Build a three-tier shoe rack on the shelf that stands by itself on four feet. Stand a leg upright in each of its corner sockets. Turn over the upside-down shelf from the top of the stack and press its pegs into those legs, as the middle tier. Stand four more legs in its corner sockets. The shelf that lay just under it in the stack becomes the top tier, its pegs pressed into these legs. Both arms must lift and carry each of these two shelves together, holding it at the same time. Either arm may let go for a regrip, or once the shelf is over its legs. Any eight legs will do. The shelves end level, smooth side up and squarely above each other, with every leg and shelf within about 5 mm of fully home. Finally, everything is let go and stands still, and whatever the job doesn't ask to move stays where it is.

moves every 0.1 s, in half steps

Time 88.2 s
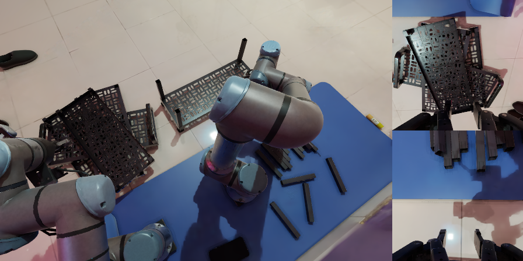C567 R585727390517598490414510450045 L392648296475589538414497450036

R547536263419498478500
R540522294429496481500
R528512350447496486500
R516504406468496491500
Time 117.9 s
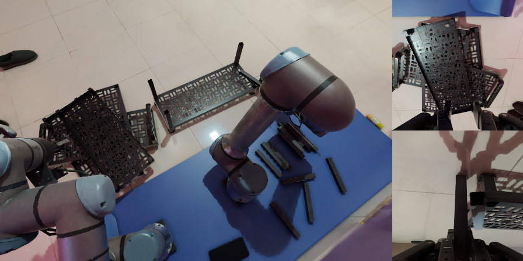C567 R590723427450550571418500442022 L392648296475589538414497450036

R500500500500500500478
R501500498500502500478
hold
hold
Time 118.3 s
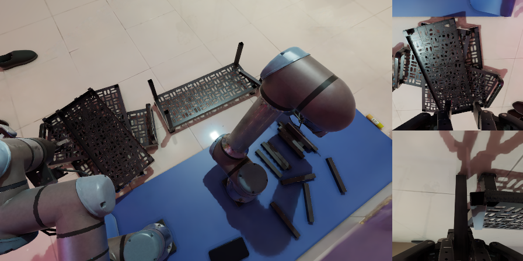C567 R590723427450550571418500442022 L392648296475589538414497450036

hold
hold
R507490504
R514482508
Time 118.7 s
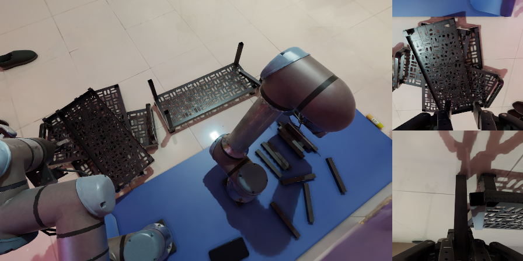C567 R590723427451550571418500443022 L392648296475589538414497450036

R514480508
R520472510
R521470511
R526466511
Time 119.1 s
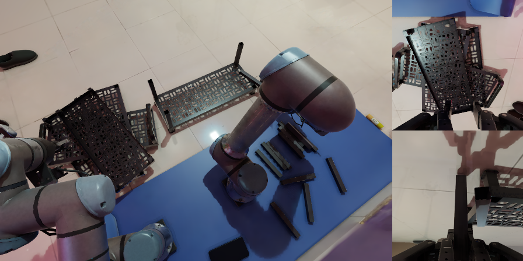C567 R593720428451550571418500443022 L392648296475589538414497450036

R528462513
R530460512
R530460512
R527464510
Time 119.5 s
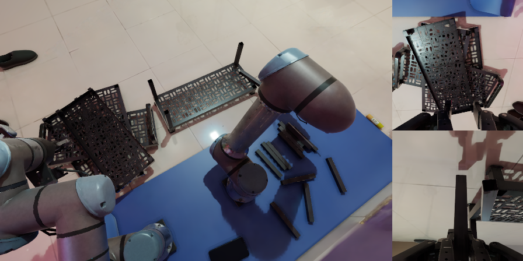C567 R596716429451550571418500443022 L392648296475589538414497450036

R527464505
R527464503
R529462499
R530460497
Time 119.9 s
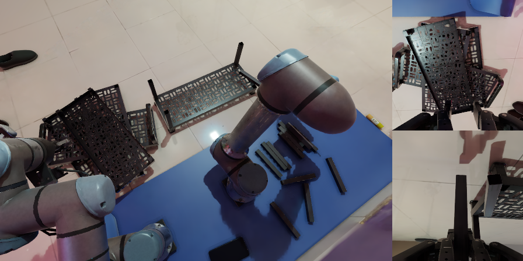C567 R599712430451550571418500443022 L392648296475589538414497450036

R533460497
R533460497
R533460497
R531462496
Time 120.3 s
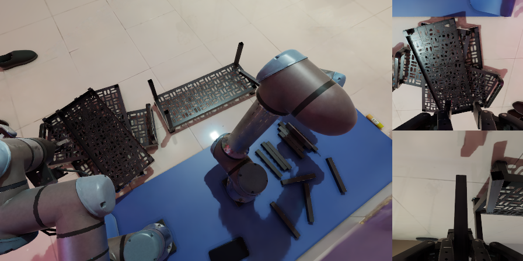C567 R603708429451550571418500443022 L392648296475589538414497450036

R523470498
R515480498
R508488498
R504492500
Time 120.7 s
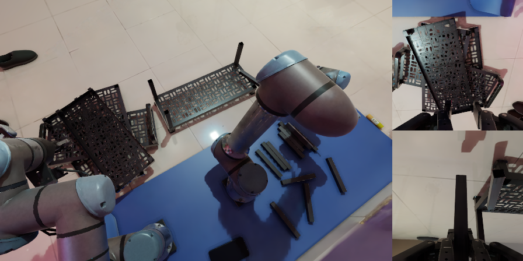C567 R605705429451550571418500443022 L392648296475589538414497450036

R502494501
R502496501
hold
hold
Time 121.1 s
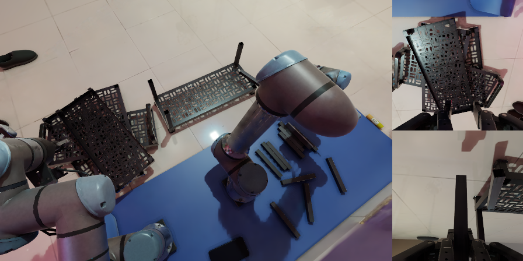C567 R606705429451550571418500443022 L392648296475589538414497450036

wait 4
R500502500497500501490
R503508499492502505490
R509516496485506509490
R513528494474510515490
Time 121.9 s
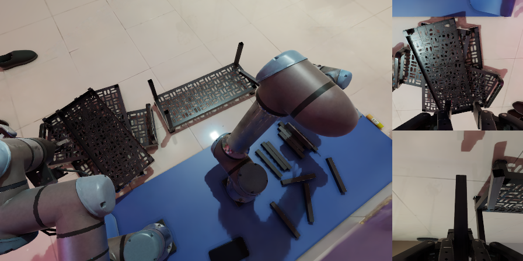C567 R606705429450551570417497444022 L392648296475589538414497450036

R521540489462514519490
R526550485452520524490
R531560481443526528490
R535566475433530531490
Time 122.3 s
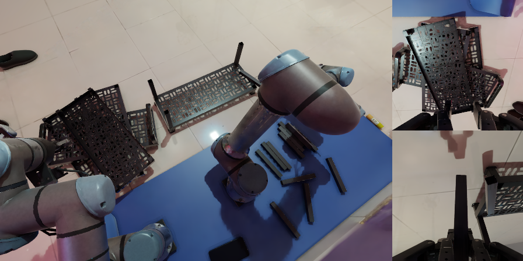C567 R609710427451559564414480452022 L392648296475589538414497450036

R539570468425536533490
R542574460418540533490
R544574452413544533490
R547572444409548533490
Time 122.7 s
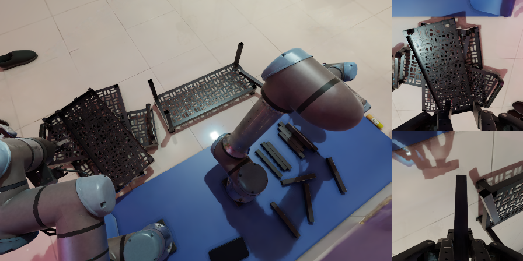C567 R614719423451571550413456477022 L392648296475589538414497450036

R549570436405552528490
R549564429401554526490
R551558423402556521490
R551552419402556517490
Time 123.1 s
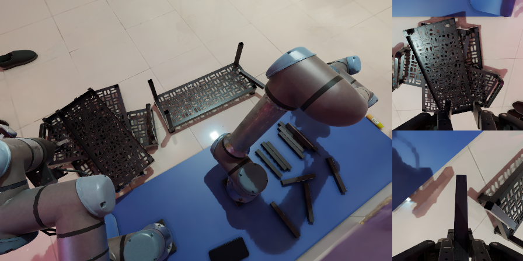C567 R620726416451581533417445511022 L392648296475589538414497450036

R550544416404556511490
R549536415404554506490
R549526415407552501490
R546518418412550497490
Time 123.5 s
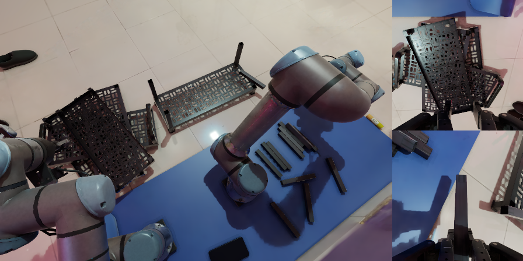C567 R627731404452588507428457555022 L392648296475589538414497450036

R544512422419546494490
R543506428425542491490
R540502433434538489490
R537500441442532487490
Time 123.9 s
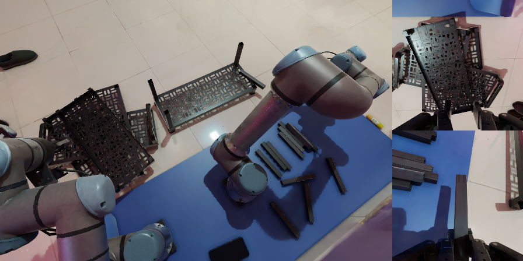C567 R632732396455588487440480577022 L392648296475589538414497450036

R531498451451528488490
R524498461461522490490
R517498473472516492490
R511500483482510496490
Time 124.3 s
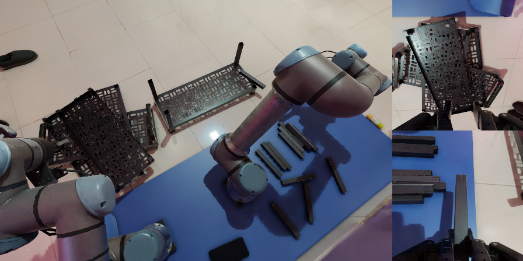C567 R636731390457587477447497585022 L392648296475589538414497450036

R506500490490504496490
R503502495
hold
hold
